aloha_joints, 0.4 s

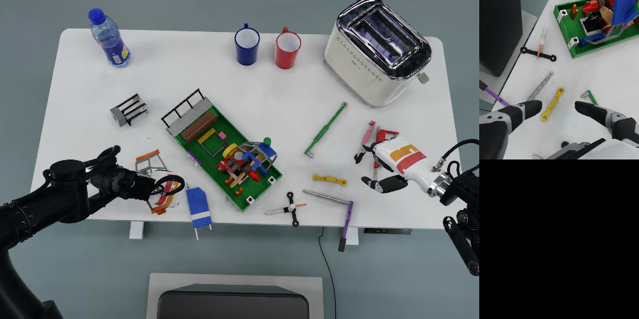R joints 92 -72 -27 88 -62 3 26, 411 -273 224, -3 55 -84, 90 38 22, 32, tips -8 104 205, -9 160 209, -16 119 145, -37 123 145, -55 128 144. L joints -109 32 46 -91 122 5 -30, 360 208 113, 16 54 -83, -1 -84 -55, 17, tips -16 125 183, -11 171 183, 1 134 131, 21 141 129, 39 150 128. Camera 182 -12 1023, 29 1 -96, 4 -100 0
[-1.908, 0.560, 0.794, -1.596, 2.130, 0.083, -0.521, 0.18, -0.016, 0.125, 0.183, -0.011, 0.171, 0.183, 0.001, 0.134, 0.131, 0.021, 0.141, 0.129, 0.039, 0.150, 0.128, 1.604, -1.254, -0.465, 1.542, -1.083, 0.059, 0.445, 0.31, -0.008, 0.104, 0.205, -0.009, 0.160, 0.209, -0.016, 0.119, 0.145, -0.037, 0.123, 0.145, -0.055, 0.128, 0.144]

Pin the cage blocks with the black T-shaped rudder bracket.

[-1.873, 0.715, 0.745, -1.598, 1.960, 0.155, -0.536, 0.00, -0.016, 0.125, 0.183, -0.011, 0.171, 0.183, 0.001, 0.134, 0.131, 0.021, 0.141, 0.129, 0.039, 0.150, 0.128, 1.604, -1.254, -0.465, 1.542, -1.083, 0.059, 0.445, 0.35, -0.008, 0.105, 0.205, -0.009, 0.159, 0.208, -0.016, 0.119, 0.145, -0.037, 0.123, 0.145, -0.055, 0.128, 0.144]
